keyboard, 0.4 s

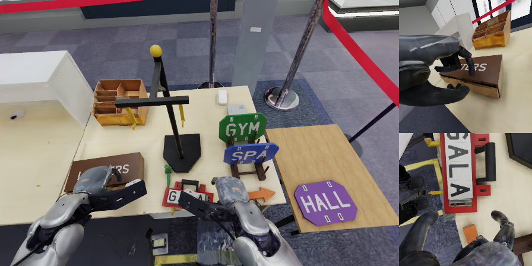R 24 580 162, -24 97 9, 17 -5 98, 77, tips 72 58 132, 64 161 132, 38 110 68, 21 117 74, -1 120 70. L -275 556 193, 13 98 18, 23 14 -96, 25, tips 54 -107 132, 42 -142 135, 17 -115 74, -1 -124 83, -22 -128 77. Camera 638, -3 82 58, 100 3 0

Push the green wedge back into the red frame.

R> a10 f7 s2 e1 L> d21 w8 k1 q1 l3 z9 thumb 0 4 2 index 0 -1 0
